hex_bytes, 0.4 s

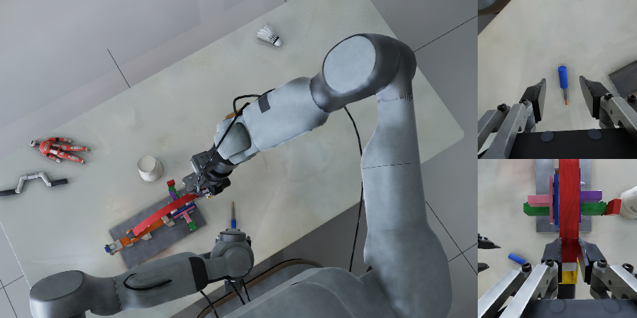R -109 1203 210, -34 92 -20, -50 0 87, 19. L -13 1296 99, 1 96 26, -100 0 3, 39. Camera 1365, 0 97 24, 100 0 0

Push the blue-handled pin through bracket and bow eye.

7E57FD81580081B7FCFFF7C781B9847EA9327839EC
